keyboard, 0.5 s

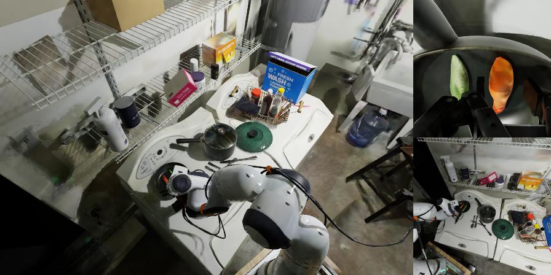R -180 1026 488, -26 89 37, -80 1 -59, 41. Camera 1056, 0 78 62, 100 0 0

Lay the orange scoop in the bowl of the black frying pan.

> x1
